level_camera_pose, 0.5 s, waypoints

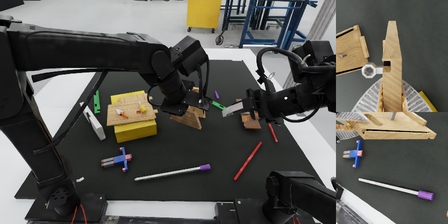R 181 317 356, -63 67 38, 77 53 35, 89. L 53 360 434, 33 87 37, -38 48 -79, 12. Camera 563, 0 65 76, 100 0 0
R545579339437567538577553535089 L513590358533587537462548421012

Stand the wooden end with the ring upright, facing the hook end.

R554590347427551546567542561090 L514593359526596510470518406000
